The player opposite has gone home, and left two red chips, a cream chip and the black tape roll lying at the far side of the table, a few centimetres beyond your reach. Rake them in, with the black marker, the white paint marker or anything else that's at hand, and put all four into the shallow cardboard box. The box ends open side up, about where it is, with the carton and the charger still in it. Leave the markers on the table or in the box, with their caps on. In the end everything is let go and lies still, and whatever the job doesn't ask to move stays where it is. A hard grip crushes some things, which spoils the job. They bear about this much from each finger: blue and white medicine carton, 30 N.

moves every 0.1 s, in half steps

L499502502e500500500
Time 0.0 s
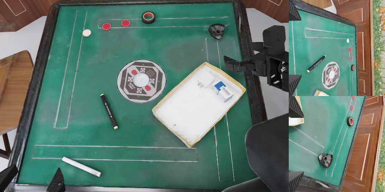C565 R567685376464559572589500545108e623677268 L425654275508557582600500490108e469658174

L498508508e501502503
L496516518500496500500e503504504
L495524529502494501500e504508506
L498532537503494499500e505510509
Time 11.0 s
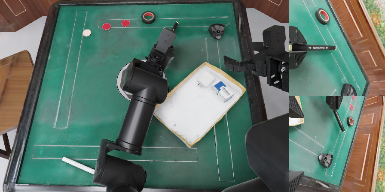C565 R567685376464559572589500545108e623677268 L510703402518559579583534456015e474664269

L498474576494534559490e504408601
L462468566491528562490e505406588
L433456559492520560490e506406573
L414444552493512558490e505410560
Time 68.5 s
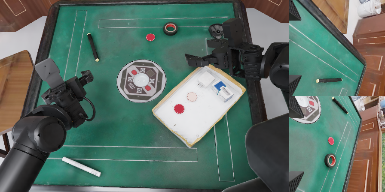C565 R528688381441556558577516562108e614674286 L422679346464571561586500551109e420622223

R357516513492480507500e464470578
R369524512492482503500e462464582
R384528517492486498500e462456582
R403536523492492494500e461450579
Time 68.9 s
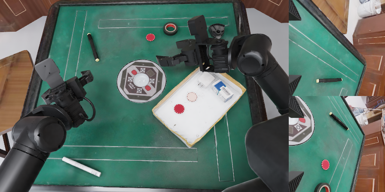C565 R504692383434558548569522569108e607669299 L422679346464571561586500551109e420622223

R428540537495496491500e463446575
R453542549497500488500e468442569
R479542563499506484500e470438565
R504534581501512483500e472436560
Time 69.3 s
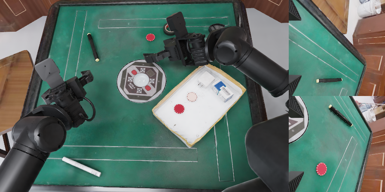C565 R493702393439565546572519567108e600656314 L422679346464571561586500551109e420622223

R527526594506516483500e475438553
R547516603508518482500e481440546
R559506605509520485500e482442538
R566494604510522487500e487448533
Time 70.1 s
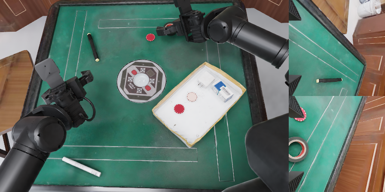C565 R513702427464567565587501549108e595639326 L422679346464571561586500551109e420622223

R514494518e498492504
R505498504
hold
hold
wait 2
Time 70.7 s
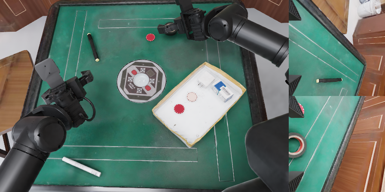C565 R514702428464567565588500548108e594638326 L422679346464571561586500551108e420622223

R501526503500500500476
R502546505500500500476
R503546499498502499480
R501528498498502499490
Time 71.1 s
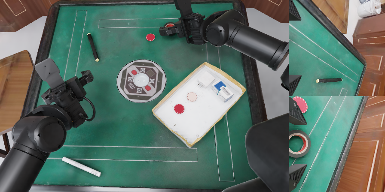C565 R514708429465567565588500547085e591639325 L422679346464571561586500551108e420622223

R498518499
R498514499
R498510499
R498504499500498500460
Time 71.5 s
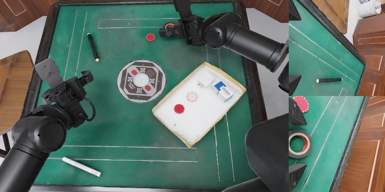C565 R514711429465567565588500547081e590639325 L422679346464571561586500551108e420622223

R498502499500498500460
R500500500500500500460
R500500500500500500460
R500500500500500500460
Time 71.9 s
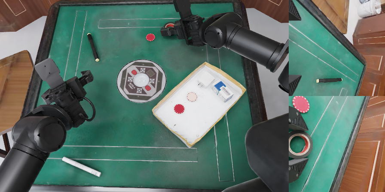C565 R514711428465567565588500548062e590639325 L422679346464571561586500551108e420622223

R500500500500500500460
R500470500
R500440500
R497446505
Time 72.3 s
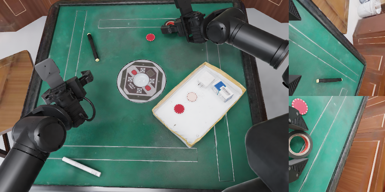C565 R514707428465568565588500547062e592638326 L422679346464571561586500551108e420622223

R497474505
hold
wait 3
R500498500e503502499
R499494497503500499490e509504500
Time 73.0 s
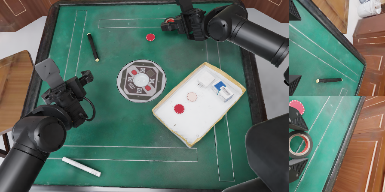C565 R514703428465567565588500548062e593638326 L422679346464571561586500551108e420622223

R497490492504498500490e520506500
R497488483506496501490e531510499
R502486477506496501490e540512499
R500484467507494499490e546514497
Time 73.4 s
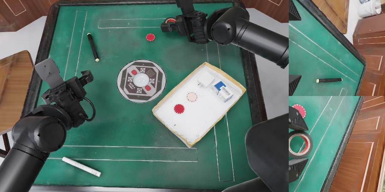C565 R514700425463564567587498549062e600640326 L422679346464571561586500551108e420622223

R500482458509494500490e551514495
R500482443508492502490e558514494
R504486429506492501490e564512490
R506488417504492500490e565510488
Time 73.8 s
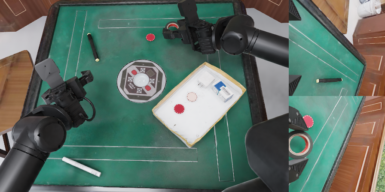C565 R515696416461560569585496552062e610642325 L422679346464571561586500551108e420622223

R506492401503490499490e567508485
R512494389503488499490e570506482
R517494378501488498490e571504480
R522498367496488498490e570500478
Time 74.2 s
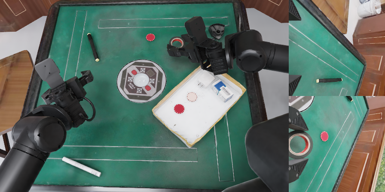C565 R517694395457560568582494557062e624643322 L422679346464571561586500551108e420622223

R525496362496488498490e568498477
R530496360495488497490e567494474
R532494356492488498490e563492474
R536492360492488498490e561488473
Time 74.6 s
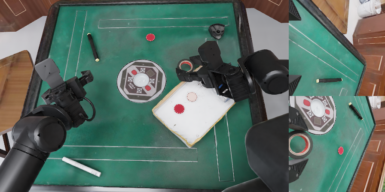C565 R524692363452563561577496564062e638641317 L422679346464571561586500551108e420622223

R538490366492490498490e554486474
R540490377492490498490e549486476
R536488389492492498490e541486477
R533488405493494497490e533488482
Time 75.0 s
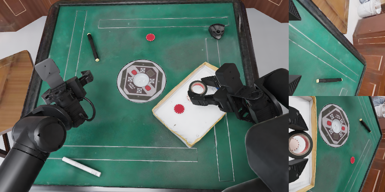C565 R531690343450567556573498568062e647639313 L422679346464571561586500551108e420622223

R526488421492494498490e525490485
R520490443494496499490e521492488
R513494468e512496493
R504498486e504498497
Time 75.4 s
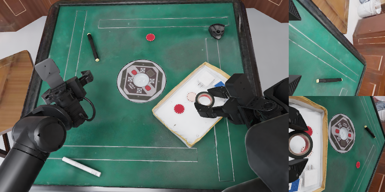C565 R535688330450569551571500570062e651638310 L422679346464571561586500551108e420622223

hold
hold
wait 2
R499528502
R499558502
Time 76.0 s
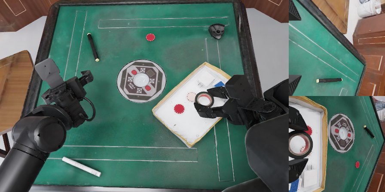C565 R535691331449568552571500570062e651638309 L422679346464571561586500551108e420622223

R503568495
R502568492
R500572496
R503568495
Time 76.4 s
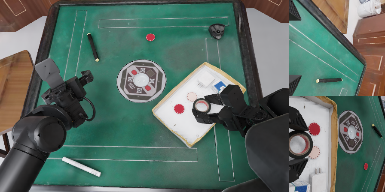C565 R535702331449568552571500570062e651642307 L422679346464571561586500551108e420622223

R503542495
R500522496
R499510497498498499514
R499506497498498499511
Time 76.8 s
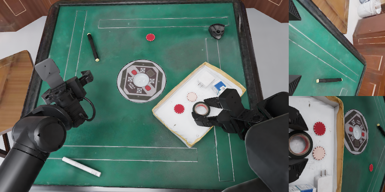C565 R535708330449569551571500570063e650644306 L422679346464571561586500551108e420622223

R500502500500500500509
hold
hold
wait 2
R500482500
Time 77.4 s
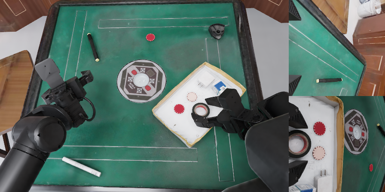C565 R536708330450570551571500570072e650644306 L422679346464571561586500551108e420622223

R500462500
R498424504502500501489
R498402504502500501489
R495430506503498504491
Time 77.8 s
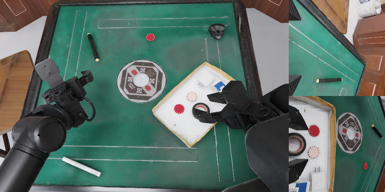C565 R536695329450570551571500570063e651640308 L422679346464571561586500551108e420622223

R494470508
R499496502
hold
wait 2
R496498505e496502503
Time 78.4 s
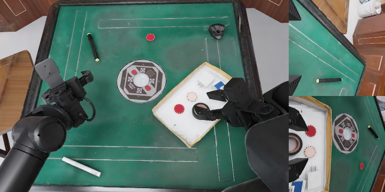C565 R535693330449569551571500571061e651639309 L422679346464571561586500551108e420622223

R488500521504502502500e491506505
R477504544507502503500e482510509
R468506564509502504500e474514512
R458504584509504504500e464518516
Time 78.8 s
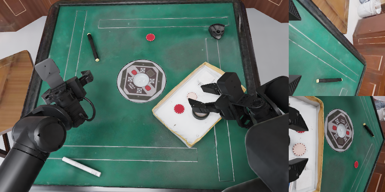C565 R530694339448566554572499570061e647641311 L422679346464571561586500551108e420622223

R450502602511506505500e455520521
R445498618514506507500e448520522
R443496626514506507500e442520521
R443494632513508506500e434520522
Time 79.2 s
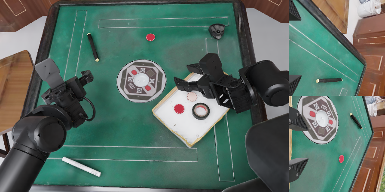C565 R519694362447559562574496567061e637645315 L422679346464571561586500551108e420622223

R443492637513510506500e427518523
R445490638511510505500e424516522
R447492632506508505500e420512520
R452492627505508504500e419508517
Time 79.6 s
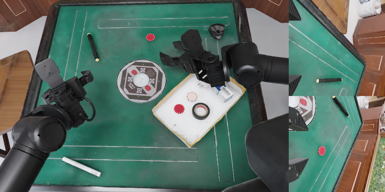C565 R508693389449553568578494563061e621648319 L422679346464571561586500551108e420622223

R458498619503508504500e418504515
R462504606501508503500e417500512
R467510590499508502500e419498508
R470516574496506500500e420494505
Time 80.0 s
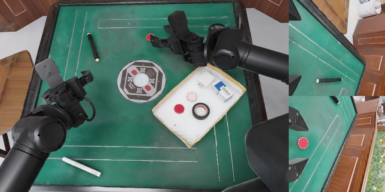C565 R500694408451552570580495559061e605648321 L422679346464571561586500551108e420622223

R472522560494504499500e424492502
R475526548492504498500e429490500
R478530534490504498500e435488498
R481530522490502498500e444488496
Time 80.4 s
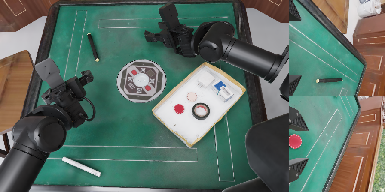C565 R495700417453556568581498558061e592646321 L422679346464571561586500551108e420622223

R483528512492502498500e453490496
R489526506492502498500e465492495
R490520502e473494496
R496510503e486496498
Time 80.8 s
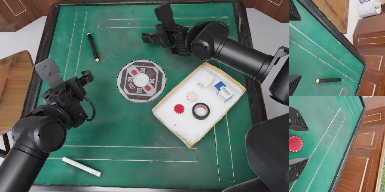C565 R493704418454560566582500558061e585645320 L422679346464571561586500551108e420622223

R499504502e494498499
hold
hold
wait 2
R498520499
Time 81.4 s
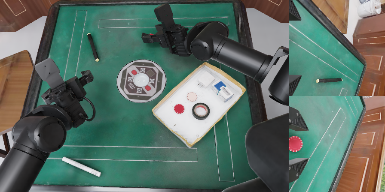C565 R492705418454559566582500558061e584645320 L422679346464571561586500551108e420622223

R498538499
R502542496
R504532497
R501516498
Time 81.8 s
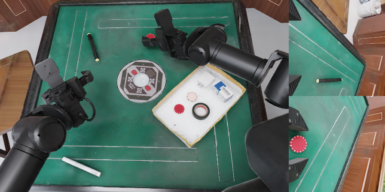C565 R492710418454559566582500558061e581645319 L422680346464571561586500551108e420622223

R501510498
R502510496498498499460e500492504
R502510496496498498460e502492505
R508512497497500496460
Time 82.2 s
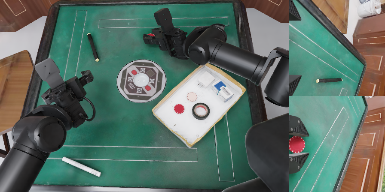C565 R492710419453559566581500558037e581644319 L422680346464571561586500551108e420622223

R505514494497500496463
R505514494499500497463
R505514494498500499463
R505484494
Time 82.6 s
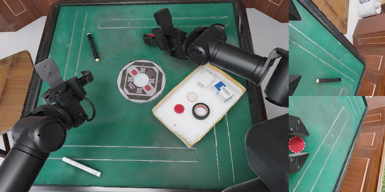C565 R492710418453559566581500558038e582644319 L422680346464571561586500551108e420622223

R505454494
R502456501
R496468509
R497488505
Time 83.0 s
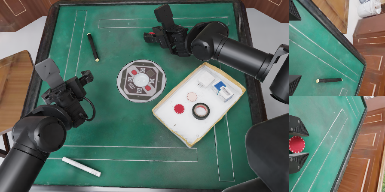C565 R492706417453560565581500558038e585644321 L422680346464571561586500551108e420622223

R499490506
R499490506
R499490506
R498492504
R499494502
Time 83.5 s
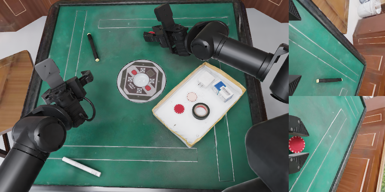C565 R492705418453560565581500558038e585643321 L422680346464571561586500551108e420622223

hold
hold
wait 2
R499496502e500498500
R497486501504498500490e507498503
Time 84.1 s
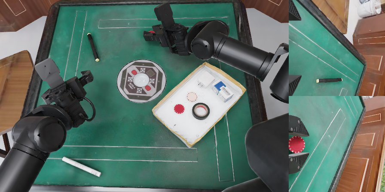C565 R492703418453559565581500558038e586643321 L422680346464571561586500551108e420622223

R496470500509494500490e519498507
R492458494512492499490e528496511
R491450487516490499490e536494512
R487446476518486500490e544494514
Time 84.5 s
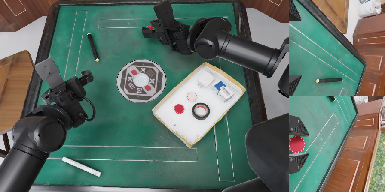C565 R491694416449553568578494562038e592642323 L422680346464571561586500551108e420622223

R489452462517482497490e553494514
R490456445517480497490e559490514
R495466425515480496490e565488513
R502480406511478494490e570486511
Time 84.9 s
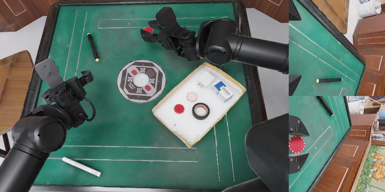C565 R489686405442547566569486571038e604640326 L422680346464571561586500551108e420622223

R508494389507476494490e574484508
R519506374504476495490e576482502
R529520361501476494490e578482499
R541528351494476493490e577480496
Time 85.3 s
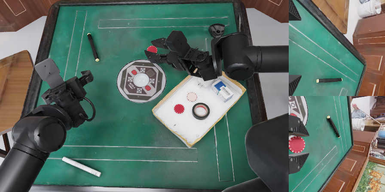C565 R494687379433548557556482581038e619637326 L422680346464571561586500551108e420622223

R550530347490478493490e574478493
R558528346488482492490e571478489
R563526346486484493490e567478485
R563520351485486495490e563478483
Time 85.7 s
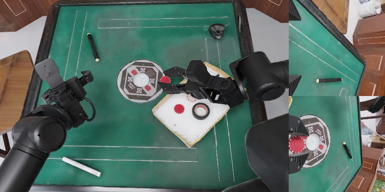C565 R503691352430554546547487588038e631633325 L422680346464571561586500551108e420622223

R562516363482488496490e557480482
R556508376482490496490e551482482
R551502396486494498490e543484483
R541498413487494499490e534488485
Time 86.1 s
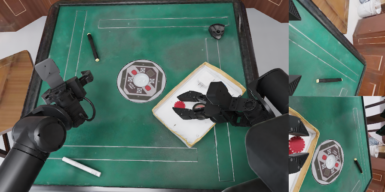C565 R515693328428560535541496591038e641629321 L422680346464571561586500551108e420622223

R532500436490496498490e526490488
R520498463495498497490e514494493
R508500484e505498498
R502502496
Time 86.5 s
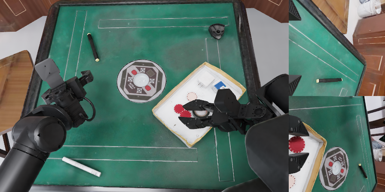C565 R519693319428563530539500592038e645628320 L422680346464571561586500551108e420622223

hold
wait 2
R501530498
R501556498
R503576493
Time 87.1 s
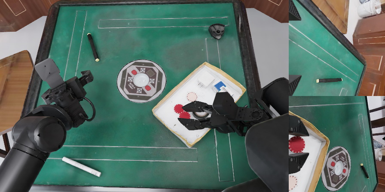C565 R519699320428562531539499592038e644631319 L422680346464571561586500551108e420622223

R503574495
R503548495
R503526495
R500512496
